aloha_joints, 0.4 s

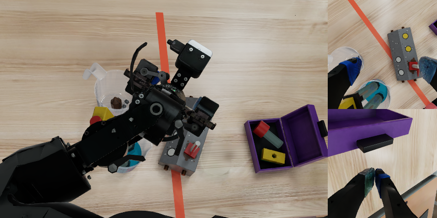R joints 20 76 -73 69 3 -1 20, 264 -354 94, 61 20 -76, 79 -11 60, 0. L joints -37 -40 55 119 -45 26 64, 301 33 222, 53 -37 -76, -58 -82 0, 75. Camera 1 202 865, 37 -20 -91, -8 -98 18
[-0.637, -0.697, 0.967, 2.074, -0.790, 0.447, 1.110, 0.82, 0.355, 1.322, -1.271, 1.197, 0.057, -0.026, 0.344, 0.00]

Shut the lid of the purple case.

[-0.637, -0.696, 0.967, 2.074, -0.790, 0.446, 1.110, 0.82, 0.347, 1.336, -1.274, 1.256, 0.055, -0.035, 0.308, 0.00]
